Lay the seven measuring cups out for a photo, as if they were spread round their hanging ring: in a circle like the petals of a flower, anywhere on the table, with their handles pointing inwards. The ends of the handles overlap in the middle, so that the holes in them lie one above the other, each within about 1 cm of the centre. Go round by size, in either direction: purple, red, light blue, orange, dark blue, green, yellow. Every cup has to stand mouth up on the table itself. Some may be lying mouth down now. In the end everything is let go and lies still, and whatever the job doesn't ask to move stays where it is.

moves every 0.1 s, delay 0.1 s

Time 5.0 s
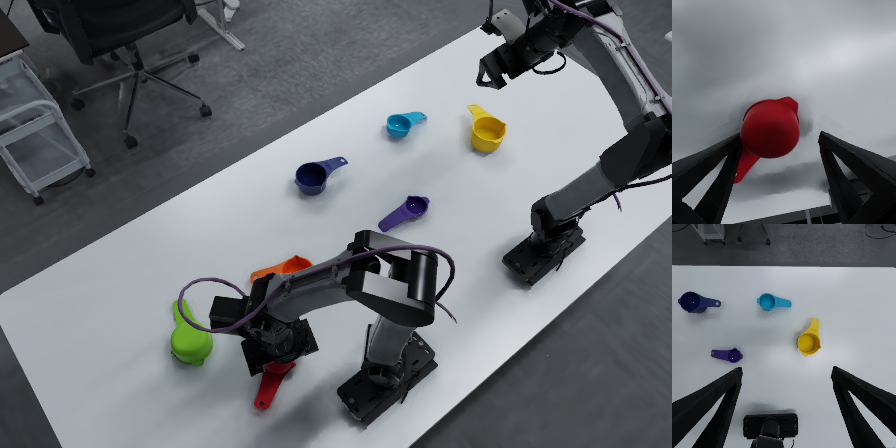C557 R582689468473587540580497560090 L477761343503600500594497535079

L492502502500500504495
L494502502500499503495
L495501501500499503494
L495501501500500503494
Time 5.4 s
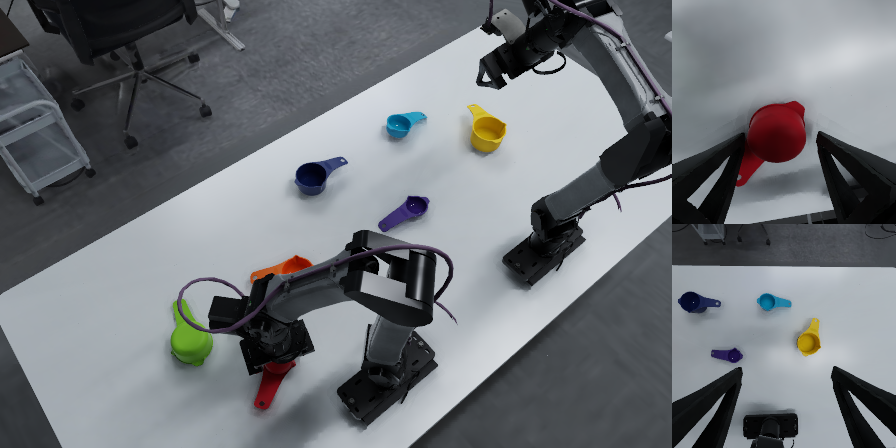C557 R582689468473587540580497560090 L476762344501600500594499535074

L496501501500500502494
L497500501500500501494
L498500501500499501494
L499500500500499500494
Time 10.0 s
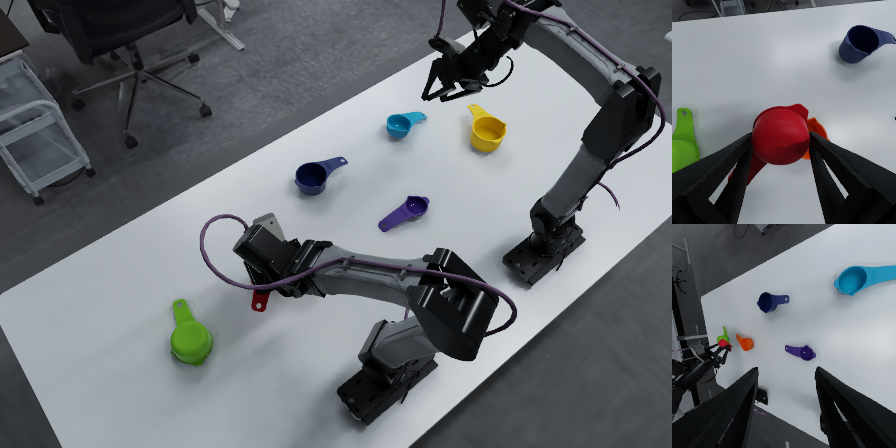C557 R549696456443582495572553545056 L471736388473576559590497544057

R468496476477501508494 L516472542526506501500
R469495475477501508494 L518470539526507500500
R470494475477500507494 L520470537525508499500
R472494475476500506494 L523469534525510499500
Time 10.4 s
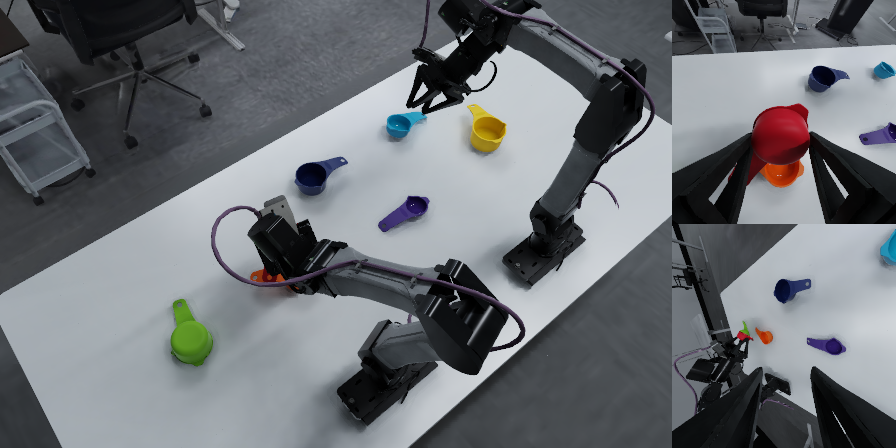C557 R540697450438576479569565532047 L477729398478562576592487537057

R473494475476500505494 L526468532524511499500
R474493474476500504494 L529468529524512498500
R475492473476499504494 L532467527523513497500
R476492474476499503494 L534467523522514497500
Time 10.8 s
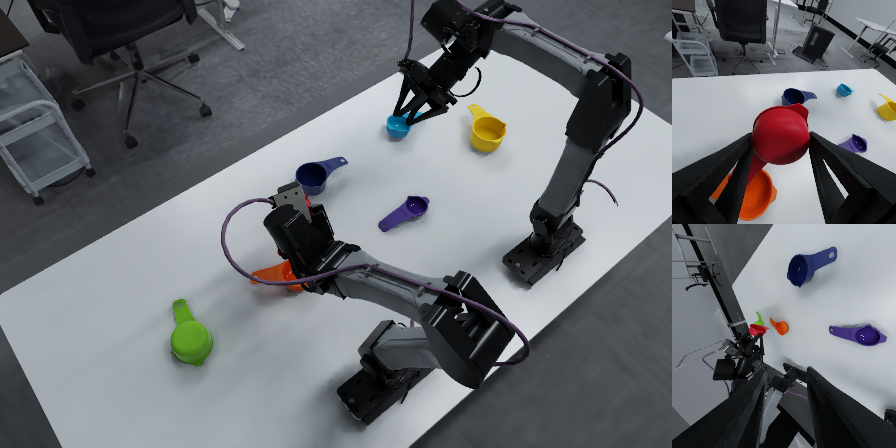C557 R533697443436568464567572517038 L486721407488546588594477525057

R477491474476499502494 L535467521521514497500
R478491474475499501495 L537468517521515497500
R479490474475498500500 L539469514520516496500
R480490474475498499500 L540470510519517496500
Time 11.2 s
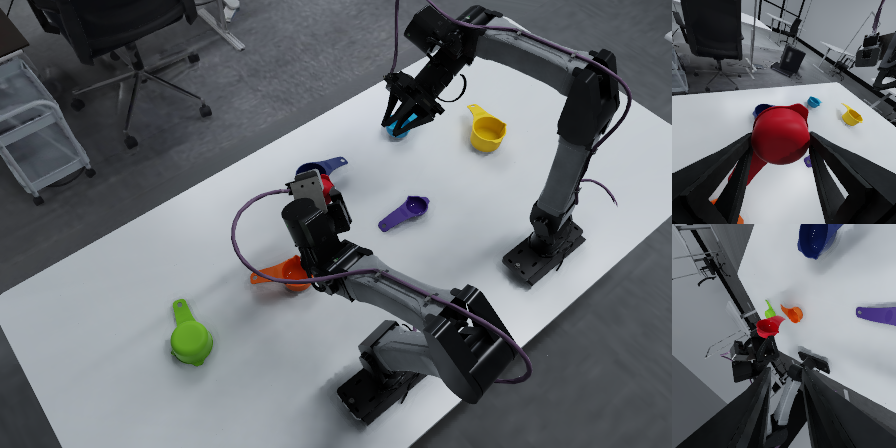C557 R526697436436559450567574502031 L497713412503531595595469508057

R482490474475498499500 L541469507518517496500
R488491480481498499500 L529476504514513498500
R489491481483498499500 L528479501513513498500
R490492482484499499500 L526482500512512498500
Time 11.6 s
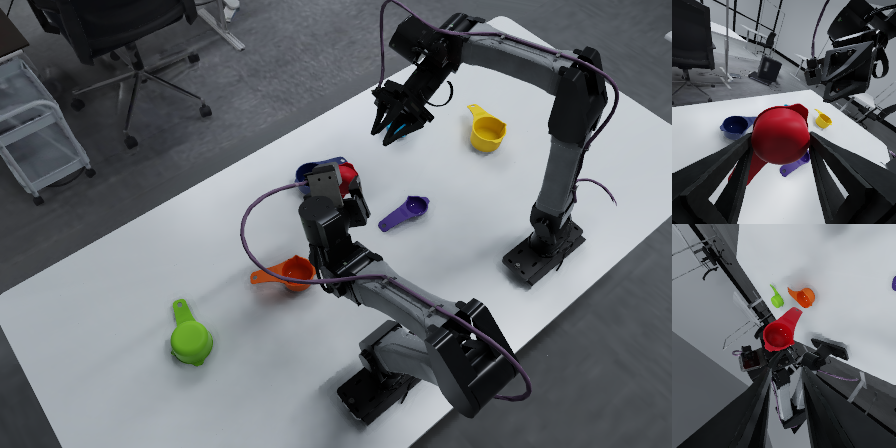C557 R521697430438550439568572489030 L508706414517518597592463490057

R489492481484498499500 L529484499511513499500
R492494486487499500500 L522486499509509500500
R494497487489499499500 L518488498508508501500
R495499488490499498500 L516490497508507501500
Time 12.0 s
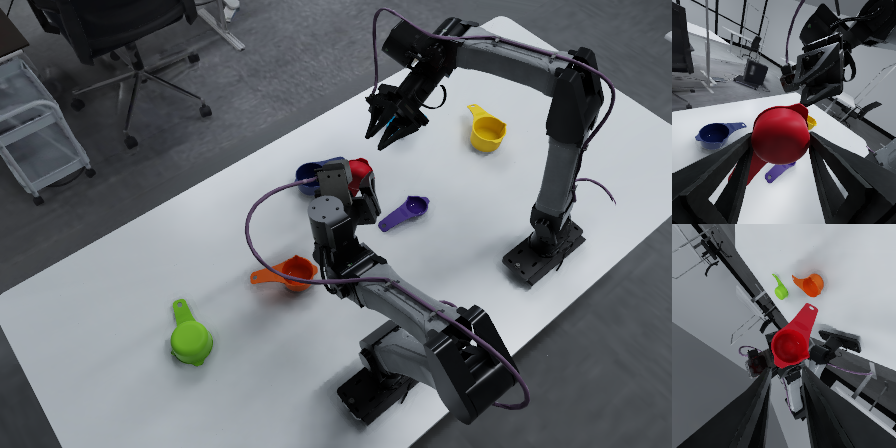C557 R518695426439544434569571483030 L514702413527511596590461479057

R495499486490498498500 L516493497507507500500
R496499487491498499500 L516493497507507501500
R496500488491498498500 L514493497506507501500
R497501489491499498500 L513493497506506501500
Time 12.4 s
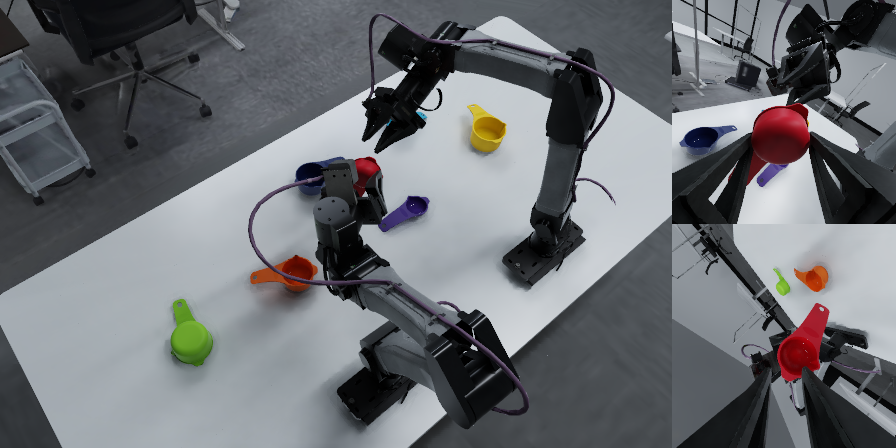C557 R517694424439541432569569480030 L518700413532507594587460473057

R497500489492498498500 L513493497506506501500
R497501489492498499500 L513494497506506501500
R498499491493498499500 L510496497506504502500
R499500493494499499500 L507497498505503502500
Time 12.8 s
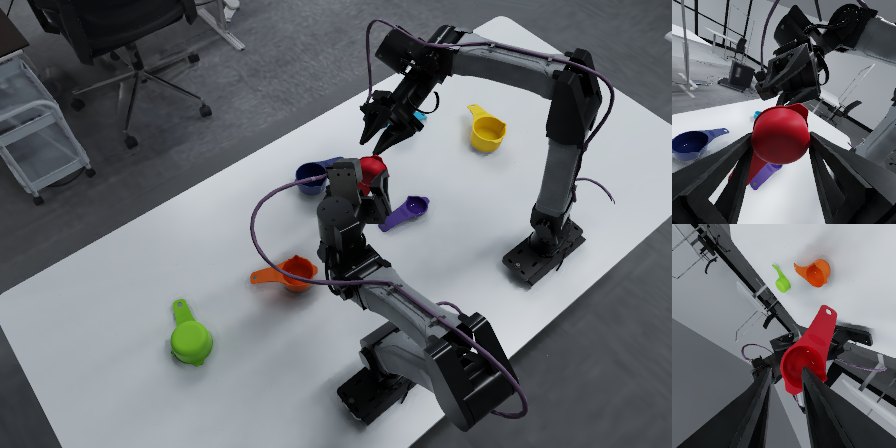C557 R516694422440539430570568478030 L521698412536505593586459469057

R500500495495499499500 L505498498504502502500
R501501495495499499500 L505498498504502503500
R501500495495499500500 L504498498504502503500
R501500494495498500500 L504498499504502503500
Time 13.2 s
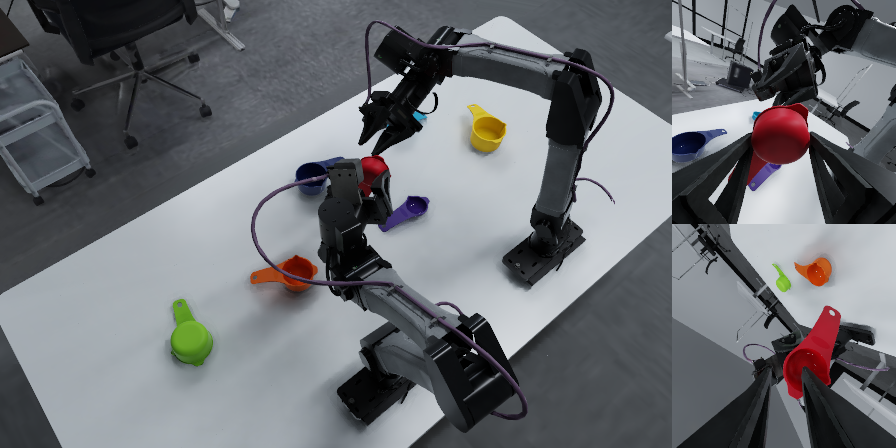C557 R515695422440539430570567477030 L521698412537504593585459468057

R501500495496498500500 L503499499504501502500
R501499497 L502498500503501502500
hold
hold
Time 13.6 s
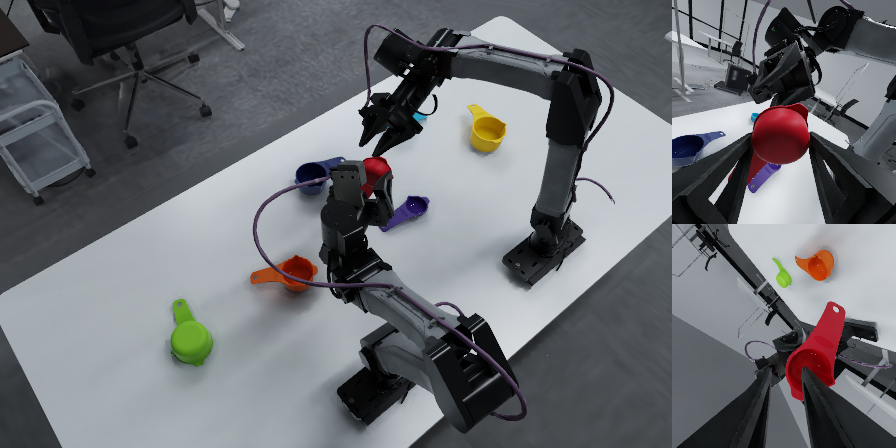C557 R516694420440536428570567475030 L522698411538502592585461465057

hold
hold
hold
hold
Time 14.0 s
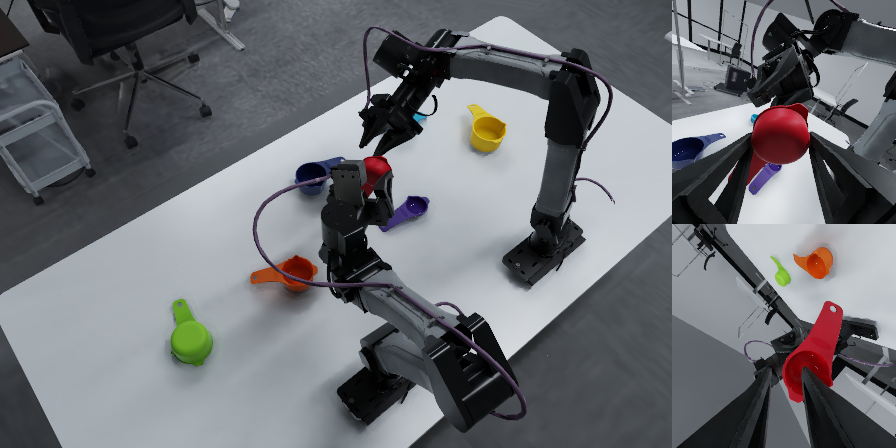C557 R516695420441536427571566475030 L522698411539502592586462465057

hold
R498498495500501502500
R496497490498501503500
R496496487498501503500
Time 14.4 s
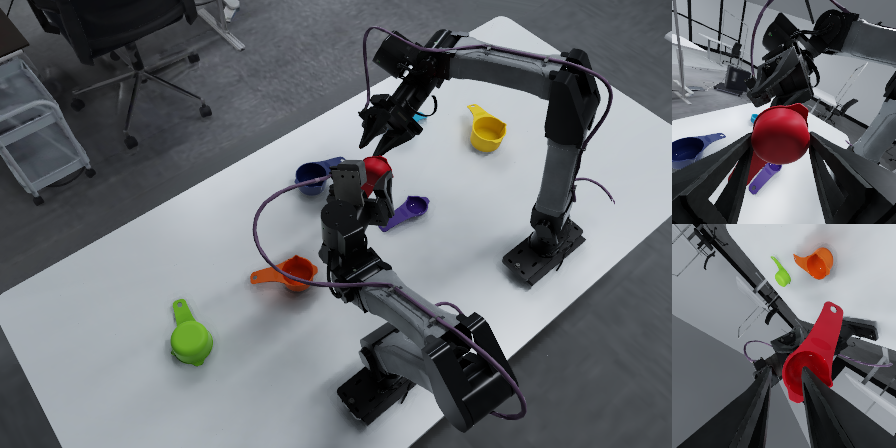C557 R515696420441535427571566475030 L522698411539502592586462465057

R497490487499501504500
R497485490500501505500
R498486492501501504500
R498489492501501503500
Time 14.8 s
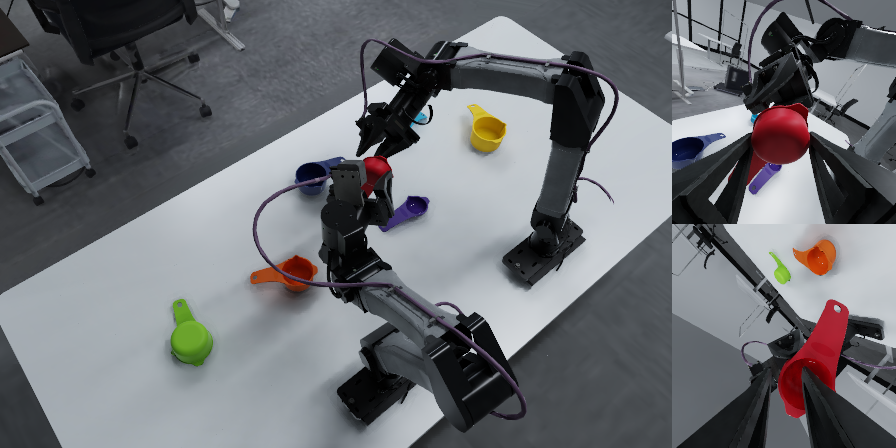C557 R514696416441534427570566473030 L522698411539502592586462465057

R498491491
R499492493
R500491494501502503500
R500492496502502503500
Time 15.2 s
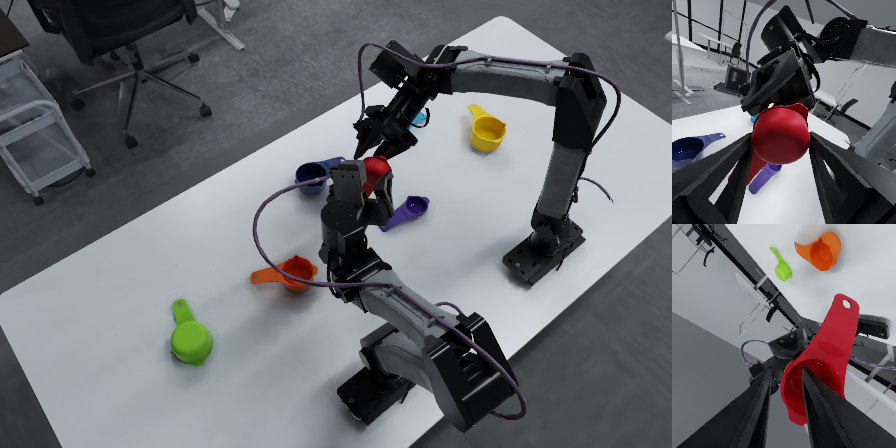C557 R513696414441533426570566473030 L522698411539502592586462465057

R501492497502502502495
R500492498502501502495
R501492499502501502494
R501492499502501502494
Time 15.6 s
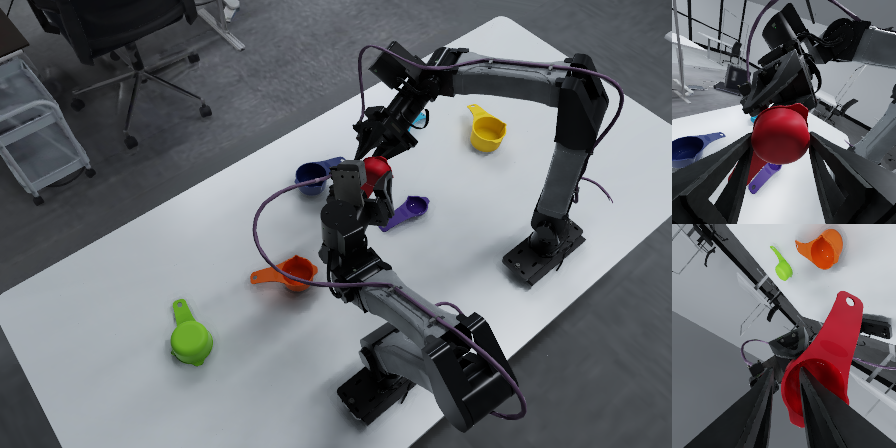C557 R513696413441532426570566473025 L522698411539502592585462465057

R501492499502501502494
R501493500502501502494
R501495500502501502494
R500498501502501501494
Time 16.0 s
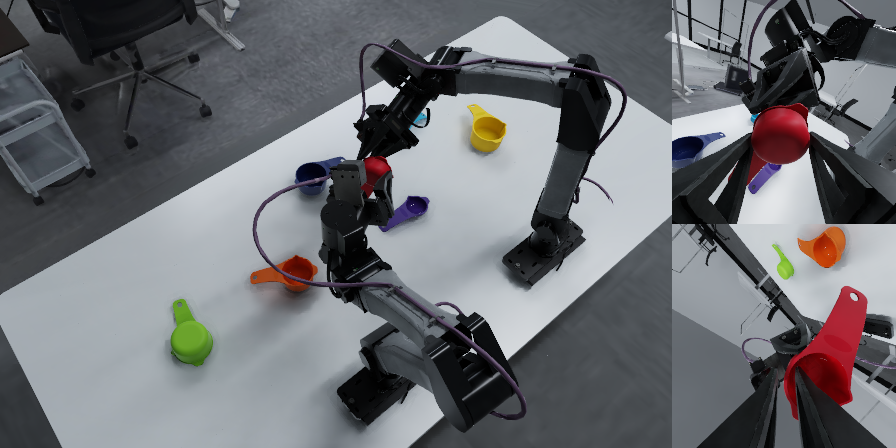C557 R513694413440532426569567473016 L522698411539502592585462465057

R499501501501501500494
R499502501501501500495
R499501500500500500495 L501502499
R500500500500500501495 L501502499
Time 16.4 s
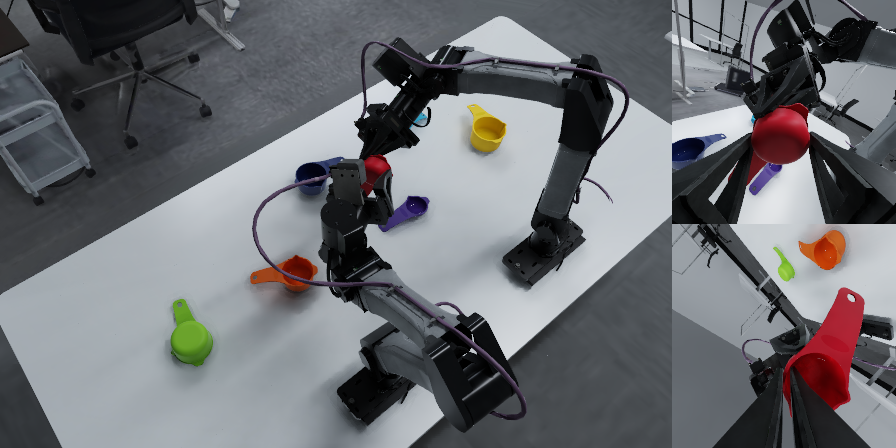C557 R513694413439533427569567473006 L522697412538502592586462465057

R500500500500500501495 L501502499
L501502499
L501502499
R500499500500499501507 L501502499
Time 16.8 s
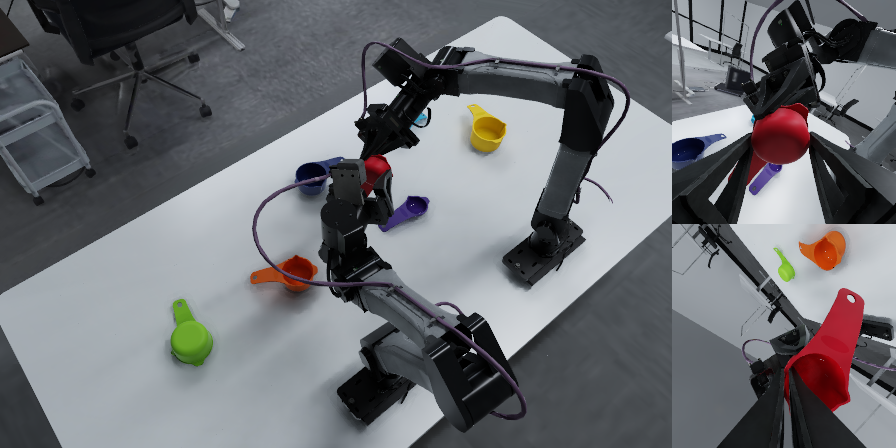C557 R513694413439533428569567473004 L522697412538502592586462465057

L501502499
L501502499
L501502499
L501502499
L501502499
L501502499
L501502500
L500502500
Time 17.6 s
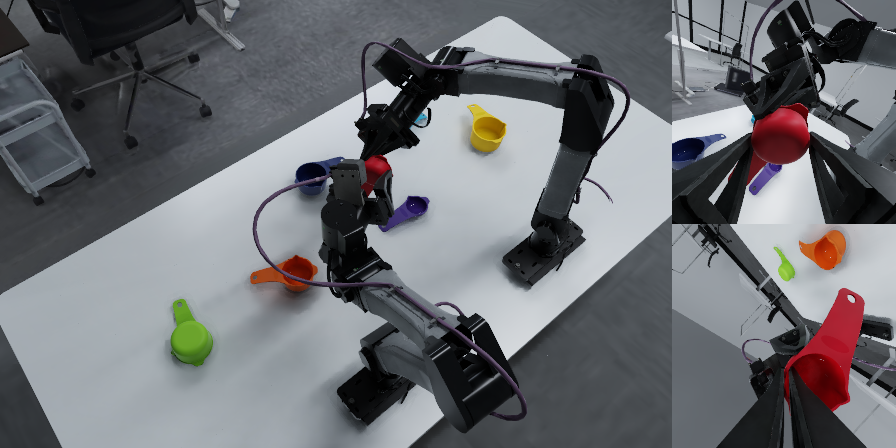C557 R513694413439532427569568473005 L522697411538501592586463465057

hold
hold
hold
L500502500
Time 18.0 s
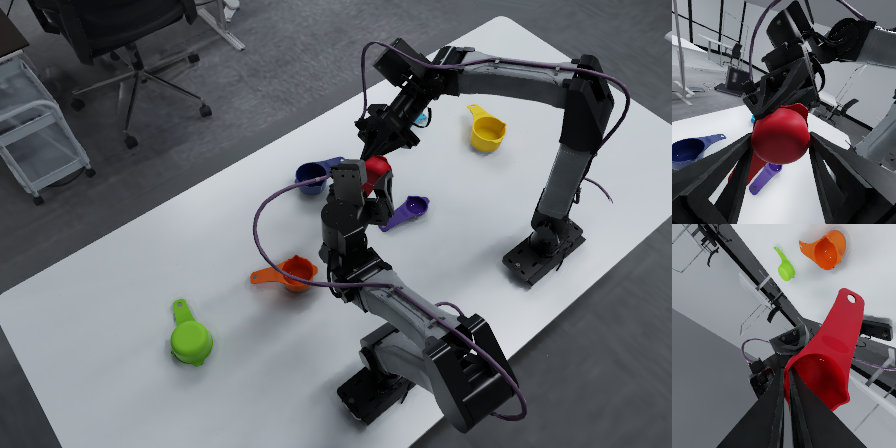C557 R513694413440533427568568474005 L522697411538501592586463465057

L500502500
L500502500
L500502500499500499522
L500502500499500499522
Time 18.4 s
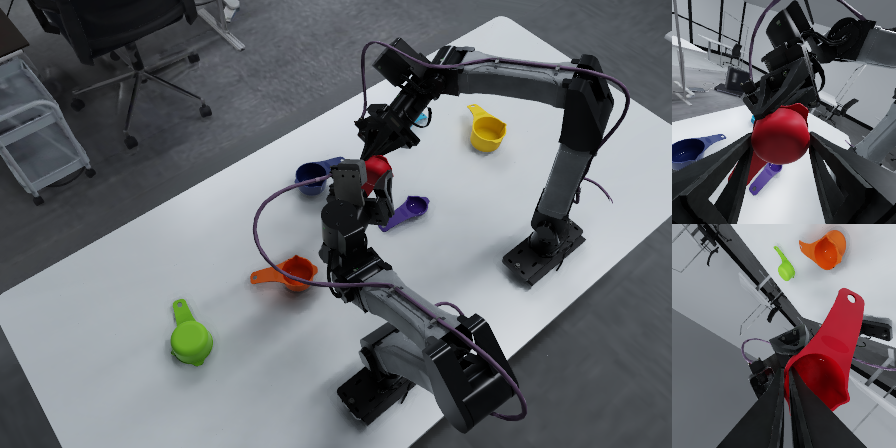C557 R513694413440532427568568474005 L522697411539501592586463465061

L499501501500500500513
R500504500 L499498501
R500505500 L499497501
R500505500 L499495500
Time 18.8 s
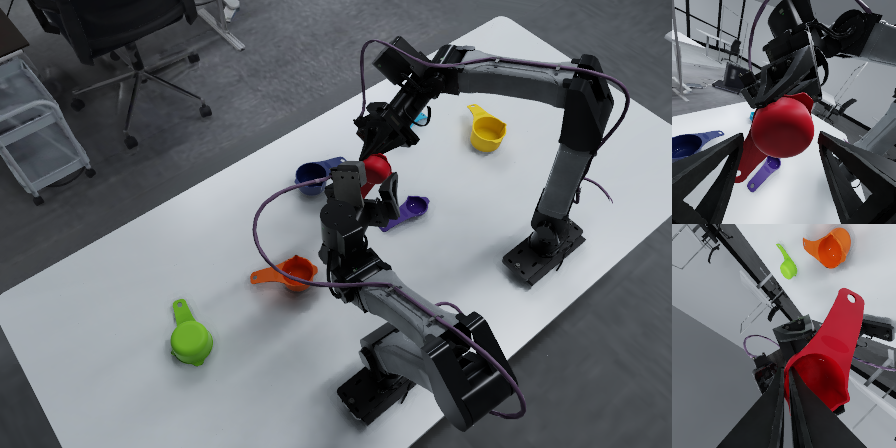C557 R513693413439531427567569474005 L523699411539503592585461465078

R504505509500501497500 L493497494500498499500
R507505517500501497500 L488498487498496497500
R512504527 L483503490493494491500
R516501533 L482510497488492485500
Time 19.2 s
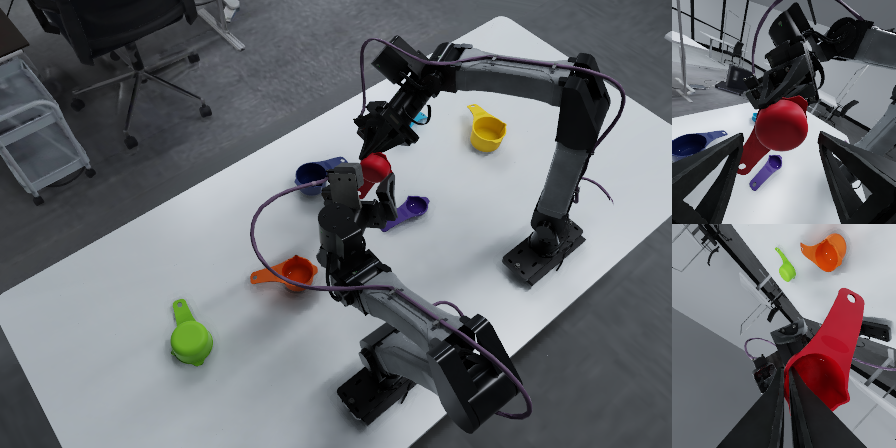C557 R513694416439532427568568474005 L520698410537502593586460467078

R520504528502497500500 L482516505485492481500
R522508520504495501500 L479514508484489480500
R523515502509491502500 L475512510484487480495
R522518491513489503500 L473511509484485481495
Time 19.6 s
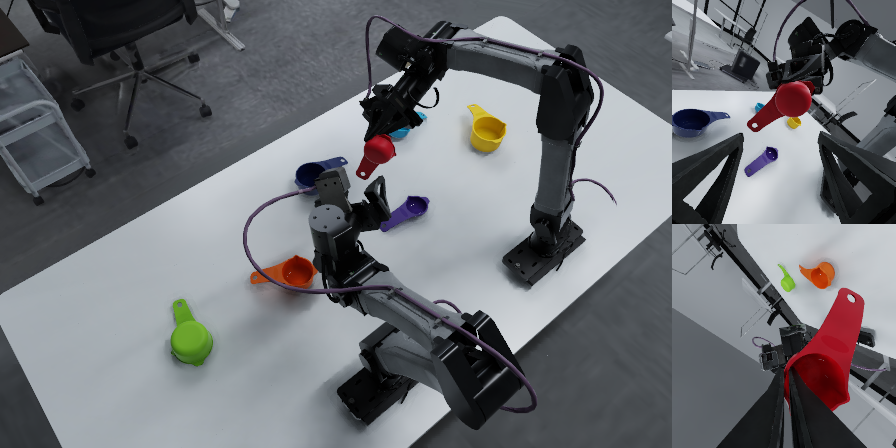C557 R517696427439534429567570476005 L516704410532511594579442480077

R520522483518488504500 L474512508484485482494
R518528480521487504500 L474513507484484482494
R519529478523486505500 L474516505483484482494
R518525480525486507500 L475517503483483482494
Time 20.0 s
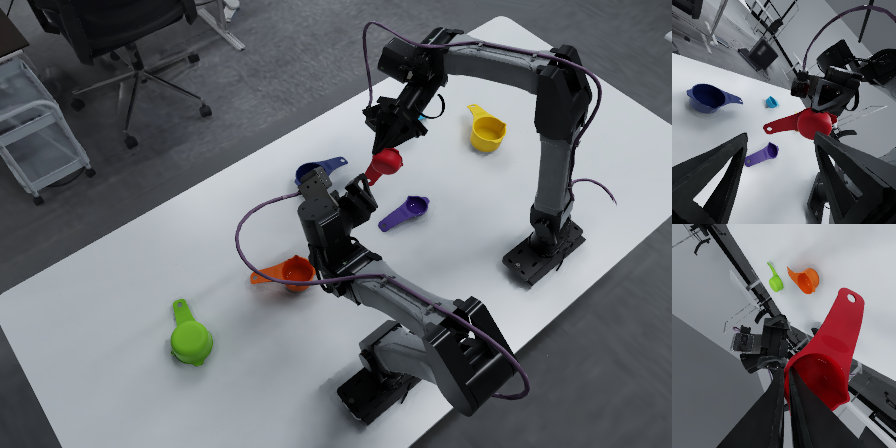C557 R521703424445542428566575493005 L510709413523522595567426501068

R518523484526486509500 L475518502483483483494
R518523485526486509500 L476518500483483483494
R518525487526486509500 L476519499483482484494
R517525488526486509500 L477519497483482484494
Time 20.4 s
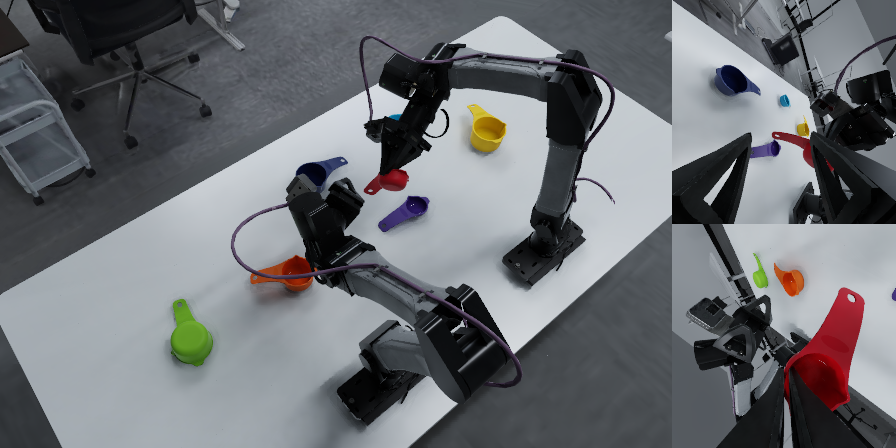C557 R525711418451553430560578518005 L504716414514536592552418524060

R517525490526486509500 L478519495482482484494
R517525491526485509500 L479520494482482485494
R517525493526485508500 L480520492482482485494
R517525494525485508500 L481521490481481486494
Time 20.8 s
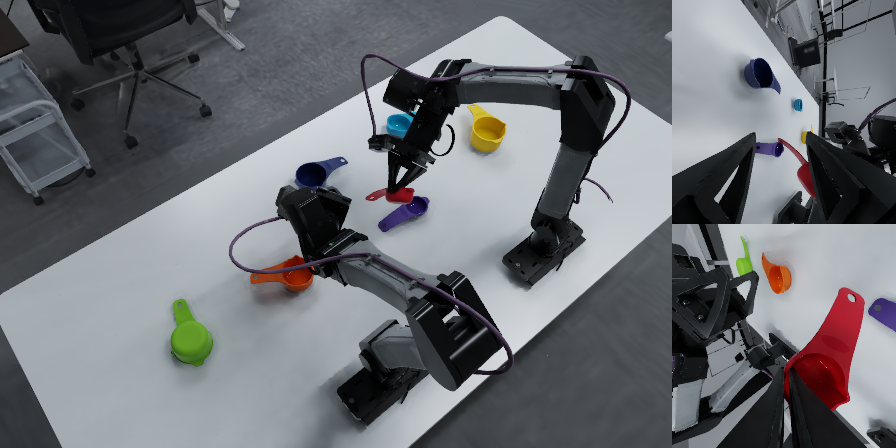C557 R529719413457564436549576542005 L499723414508551586533418546051

R517524496525485508500 L482522488481481486494
R518524497525484509500 L483521486481481487494
R518524498525484509500 L485521484480481487494
R517523499525484509500 L486520482480481488494
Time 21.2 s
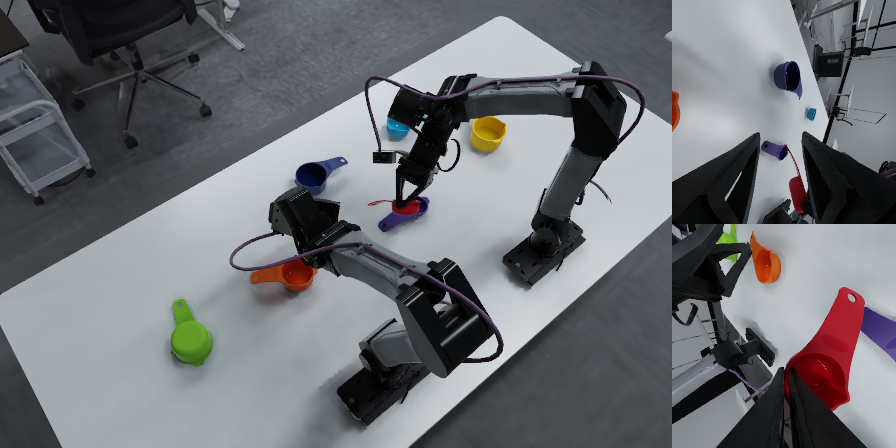C557 R534726409461573444536568564005 L495730411502565576513425565042

R517523500525484508500 L486520480479481488494
R516522502525483508500 L487520478479481489494
R517523503524483508500 L489520476478480489494
R517523504524483508500 L490519474477480490494
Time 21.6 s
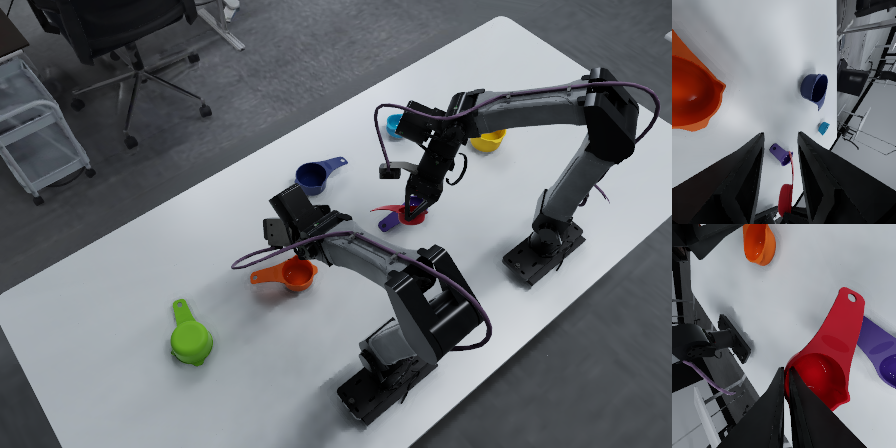C557 R539734407464581454520555581005 L492737407499579562494438579033

R517522504524483507500 L491517471477480490494
R516521505525483507500 L492516470476481491500
R515520506525483508500 L494514467476481492500
R516520508524484507500 L495513466475481492500
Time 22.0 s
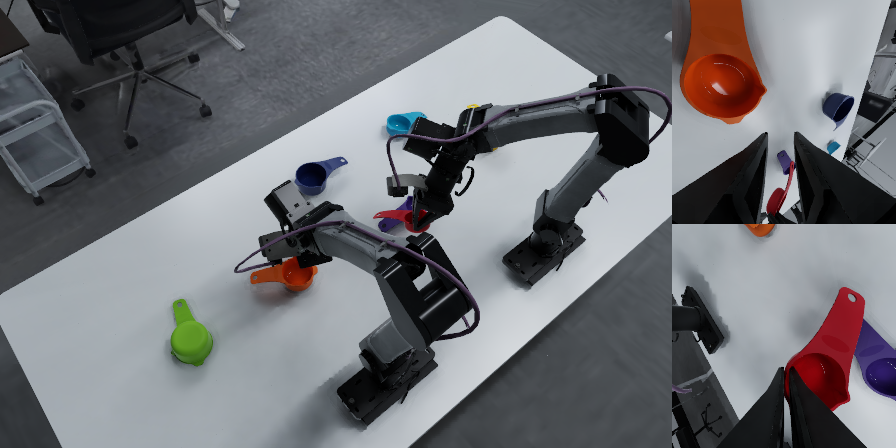C557 R544741406466587464501539592005 L489742401498590544475457587027

R515518509523485507500 L496511465475481493500
R512516509521486506500 L497509467477483494500
R510513509519488505500 L498506469479486496500
R507508508514492504500 L499503476485490497500
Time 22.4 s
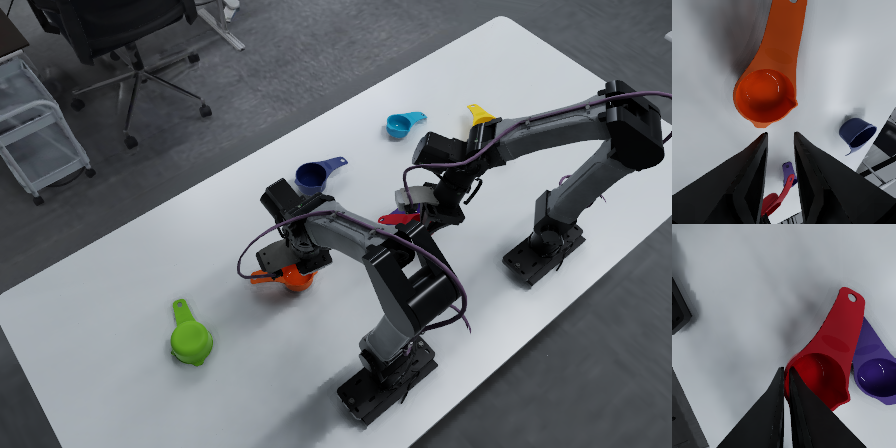C557 R549747406466591475485522597005 L487746394498597526459475588027

R506506508513494503500 L499501478486491498500
R506505507511494503500 L499501480487492498500
R508507506511494502500 L498501480487492498500
R509507506511494502500 L499500480487493498500
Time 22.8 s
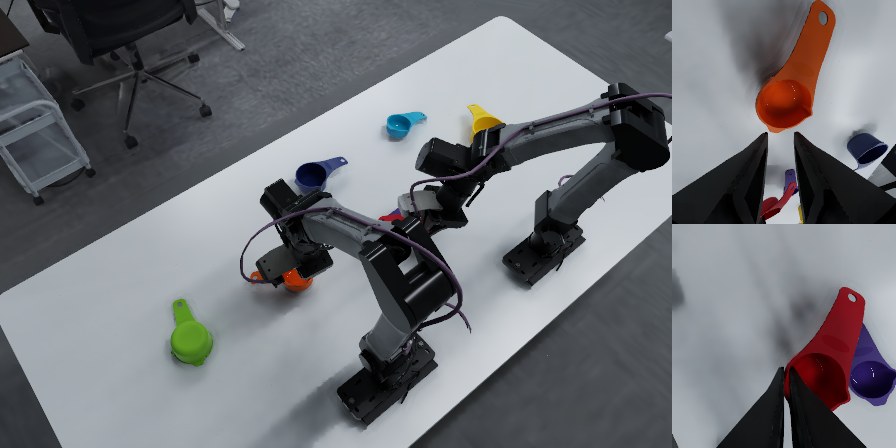C557 R550749407465592480477512597005 L487748390498599517452484587027

R509507506511494502500 L499500480487493498500
R508506506510495502500 L499499481487493498500
R506504506508497502500 L499499483489495498500
R504502505506498501500 L500499486491496498500
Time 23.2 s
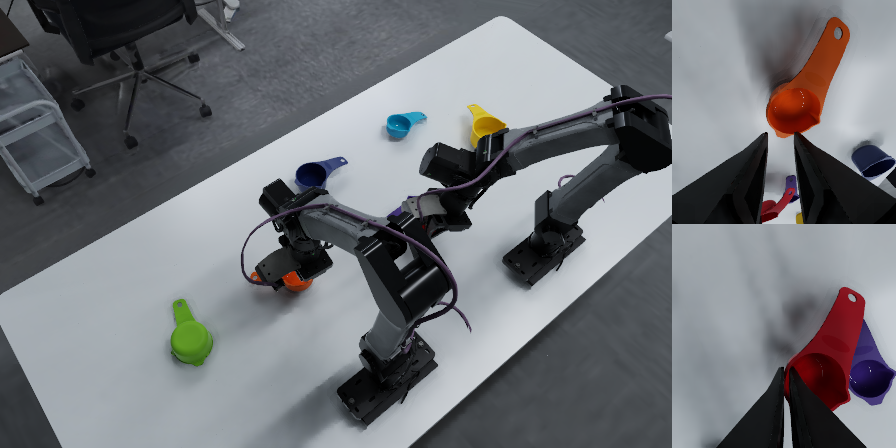C557 R552751407465592484472506596005 L486748387498600509448491585027

R503501504505499501500 L500498488493497499500
R504501504505500500500 L500498489494498499500
R504501503504500500500 L500498490494498499500
R504501503503500500500 L500498490494498499500
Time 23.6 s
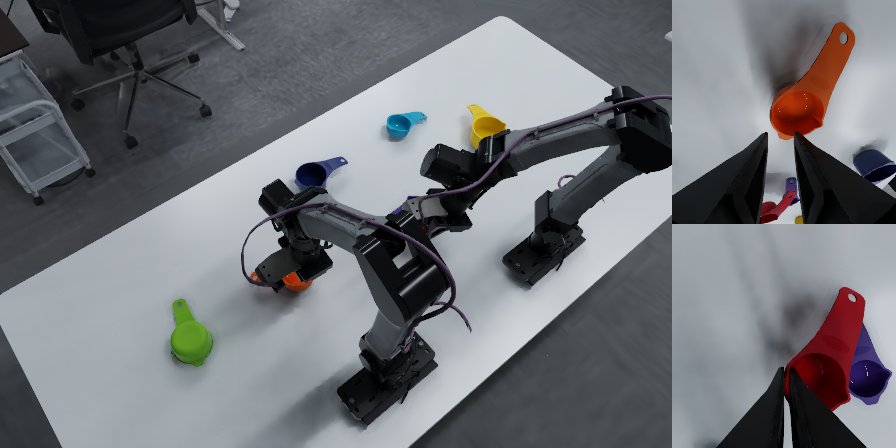C557 R552751408464592486470503596005 L486748386498600507447493584027

R503501502 L500498491495499499500
R502501501 L501499493496499499500
L501500495
L501500498
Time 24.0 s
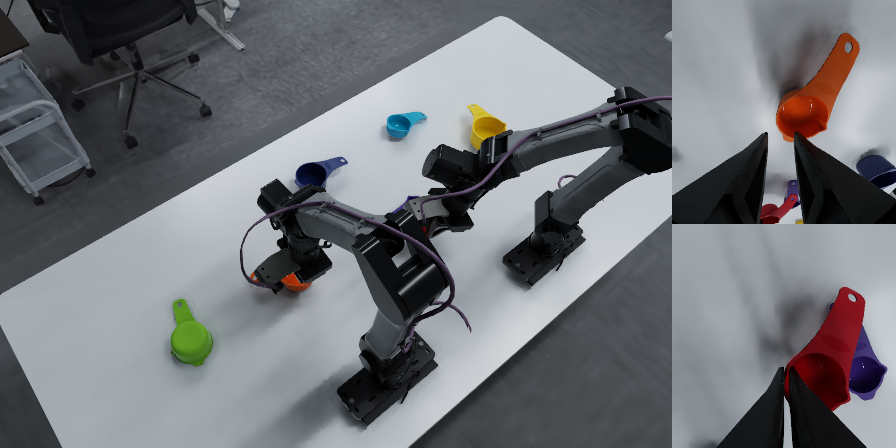C557 R553752408464593488471500596005 L486748384499600503446497584027

hold
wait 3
R499506501501501498500
R497512502502502497500
R497517502502502497500
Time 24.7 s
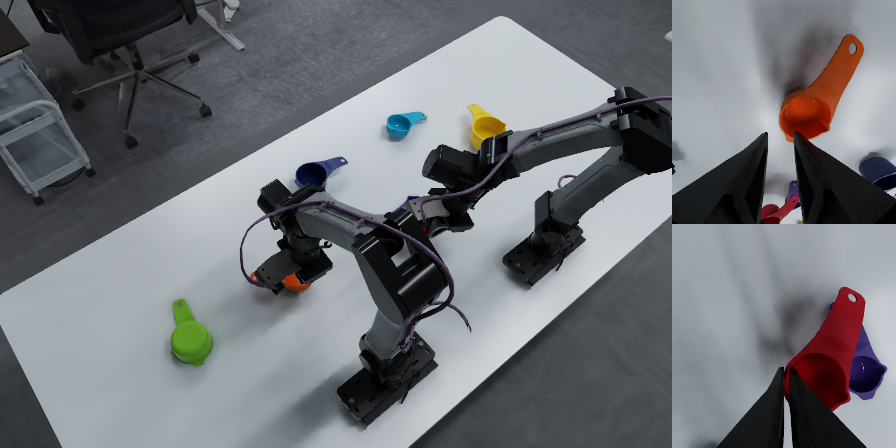C557 R552752408464593489470500595005 L486748384499600502445498584027

R497518502501502497500
R497514502
R496510502
R496506502
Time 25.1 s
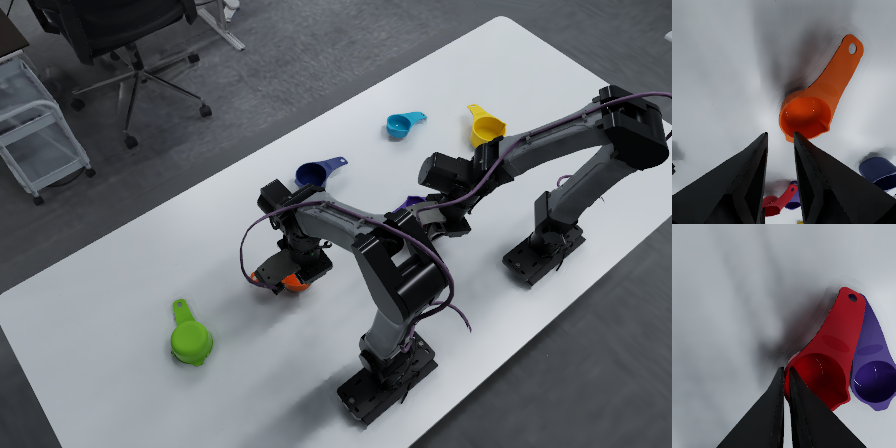C557 R553757408467594490470500595005 L486748384499600502445498584027

R497504502
R498503501
R499503501
R499503501
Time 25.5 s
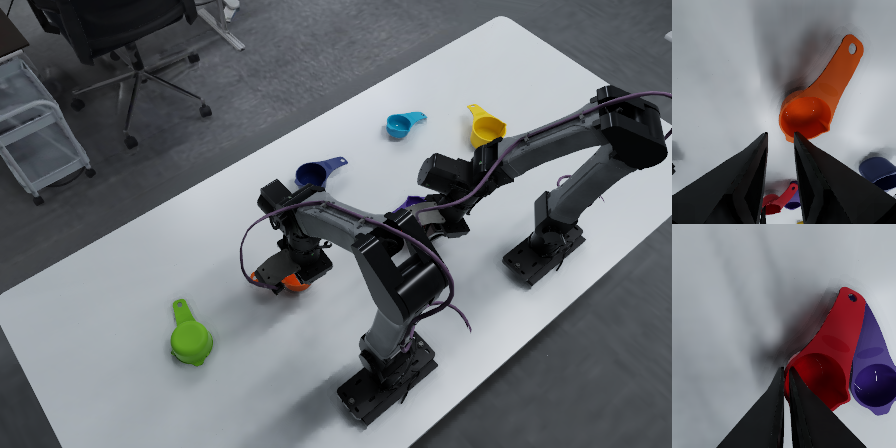C557 R552757409466594490470499595005 L486748384499600502445498584027

R500503501
R500502501500502500515
R500500501500501500515
R500500500500501500509
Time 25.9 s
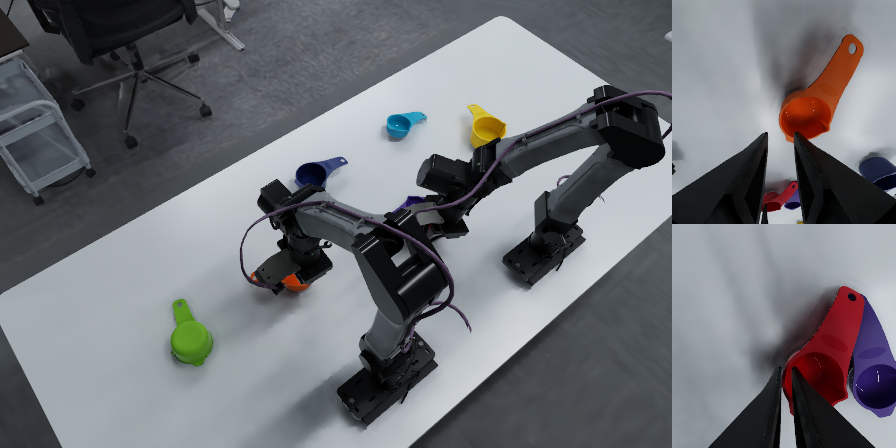C557 R552758409467594491471499596014 L486748384499600502445498584027

hold
hold
hold
R500490500
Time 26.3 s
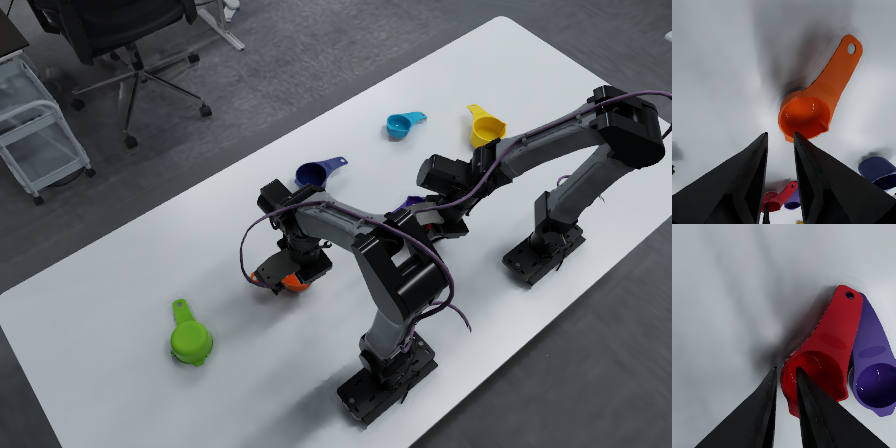C557 R552758409467594491472500596019 L486748384499600502445498584027

R500480500
R499468502
R496458505
R497466517501501499500
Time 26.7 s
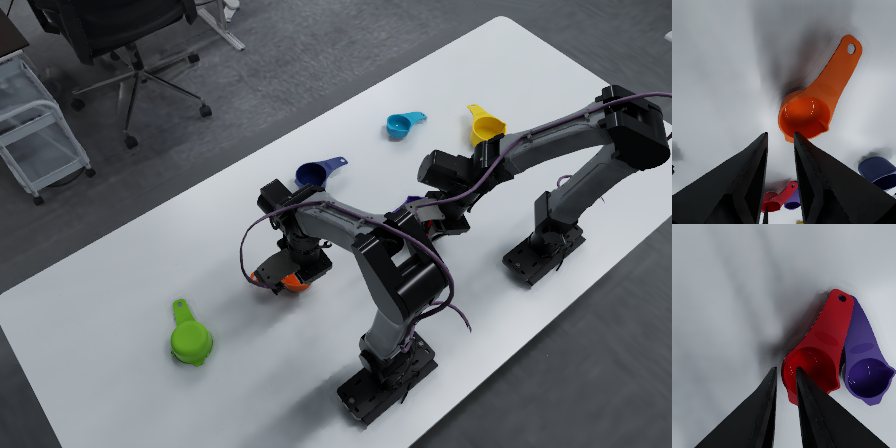C557 R551753409466594491472499596019 L486748384499600502445498584027

R501478527501502496500
R503491536500503493500
R501498538500501493500
R498499538499500494500
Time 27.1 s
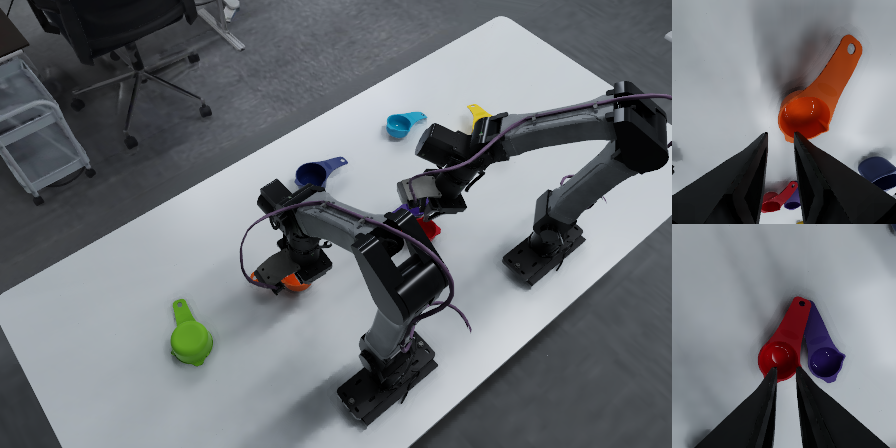C557 R550746419468594495479498598019 L486748384499600502445498584027

R496497537499499496500
R494496537499499496500
R494496537499499497500
R495496538498499497500
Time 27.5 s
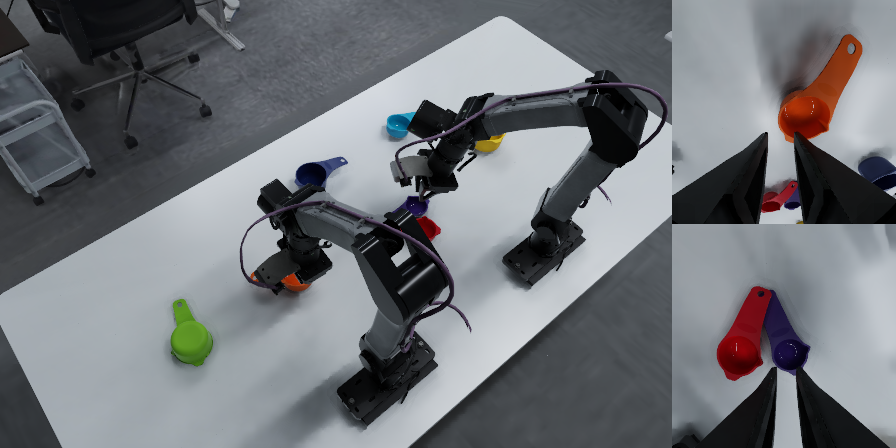C557 R549747433473596497484499599019 L486748384499600502445498584027

R496497538498500496500
R495497538497500496505
R495497537497500496505
R497498537496500496500
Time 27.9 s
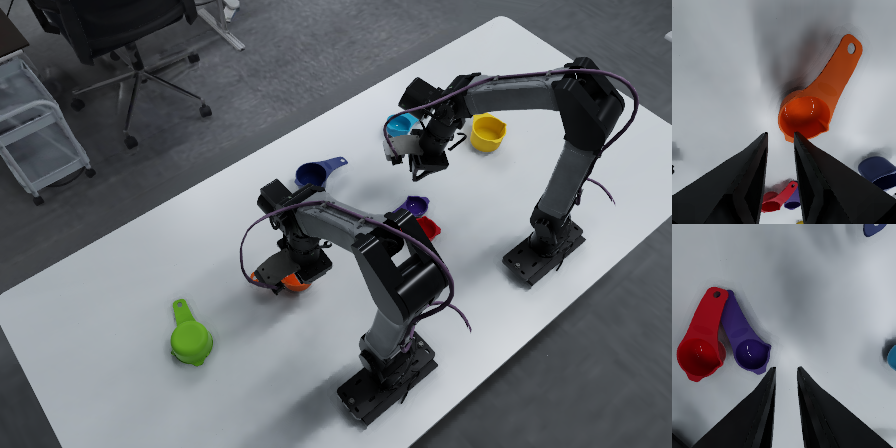C557 R546747447476597498488499599022 L486748384499600502445498584027

R498498537496500496500
R498499536496501496500
R498499536495501496500
R498499536495501496500
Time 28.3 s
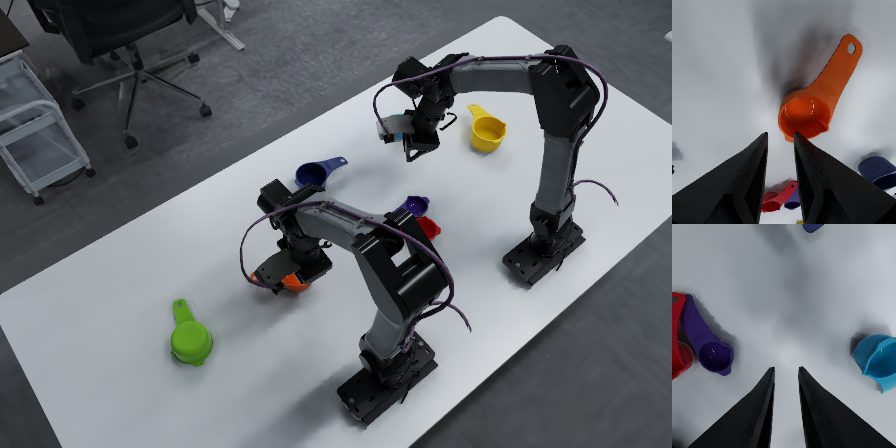C557 R544746462479598498493501600023 L486748384499600502445498584027

R499499536495501496500
R502500521495500496500
R503500517495500496500
R504500515494500496500
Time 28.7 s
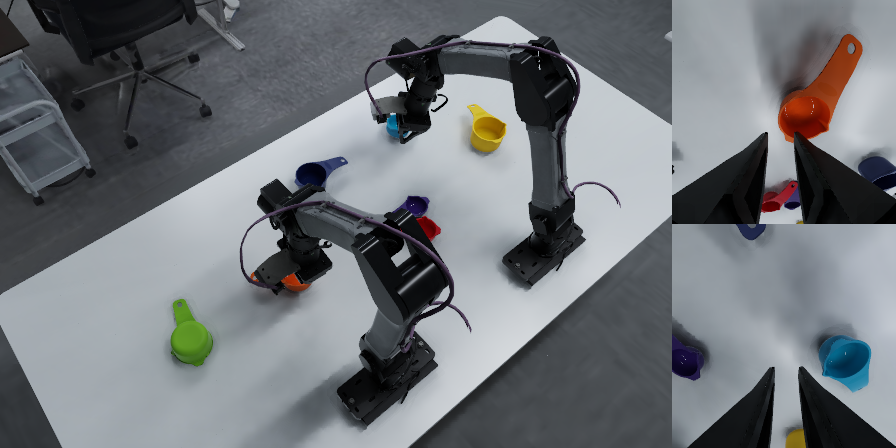C557 R542746474481598497496502600023 L486748384499600502445498584027

R502500520495500497500
R505502514495500497500
R506502509495500497500
R505501506495499497500
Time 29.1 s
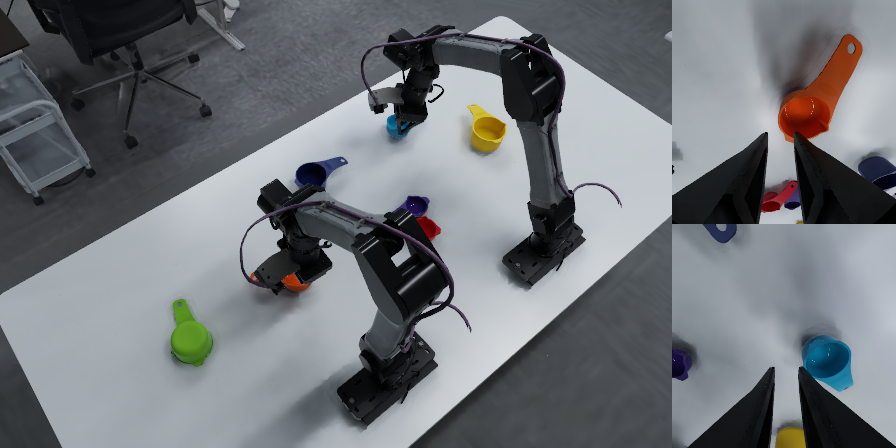C557 R542746481482598496498504600023 L486748384499600502445498584027

R503501508496499498500
R504501508496500498500
R505502506496500498500
R504501506496500498500
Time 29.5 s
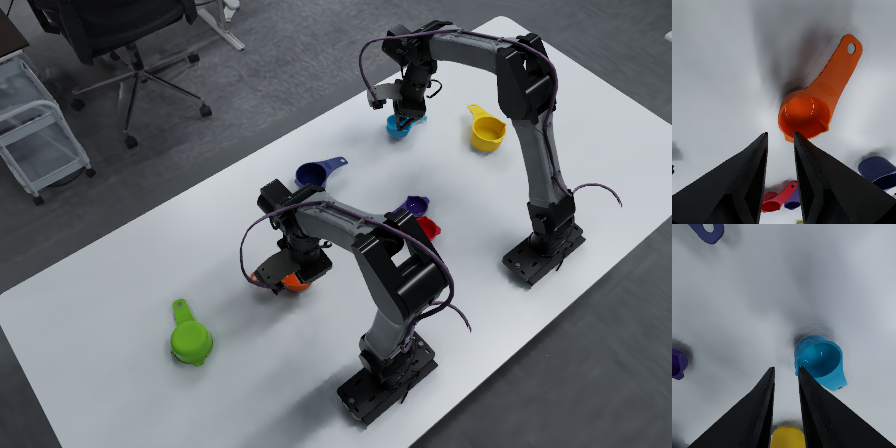C557 R541746484483598495499505600023 L486748384499600502445498584027

R504502506496499498500
R504502506496499498500
R505502503496499498500
R505502500496499498500
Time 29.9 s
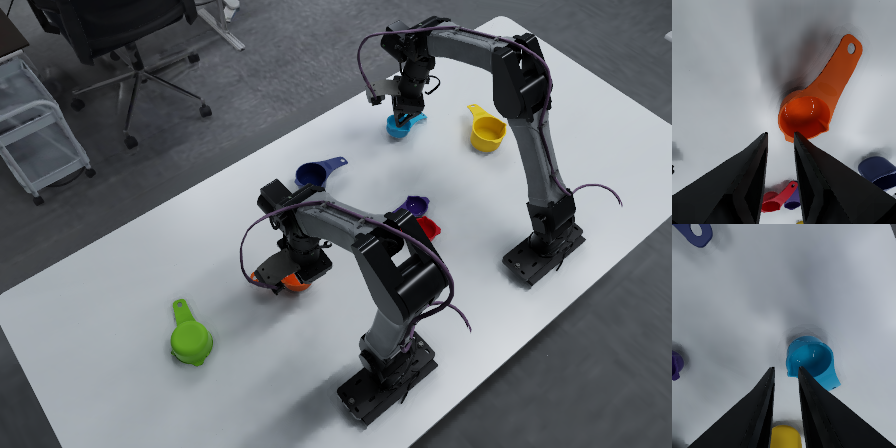C557 R541746487484599495500505600023 L486748384499600502445498584027

R505501498496499498500
R505502498497499499500
R505502498497499499500
R505502498497499499500
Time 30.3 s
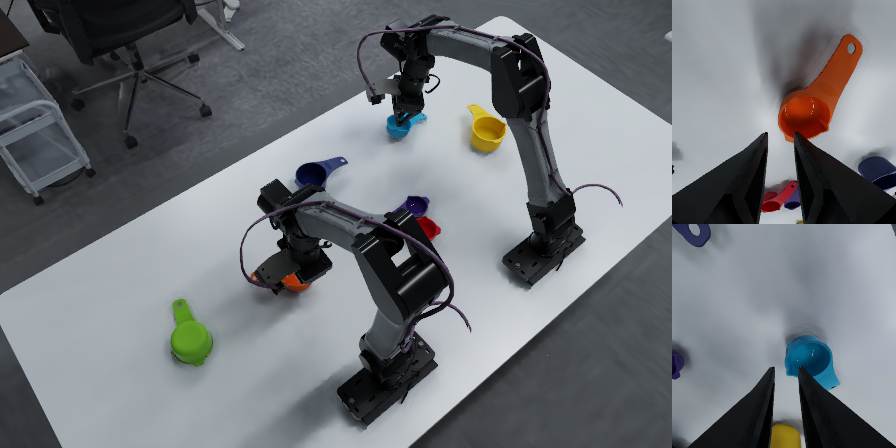C557 R541746487484599494500506600023 L486748384499600502445498584027

R504502498497499499500
R502502498
hold
R499499498
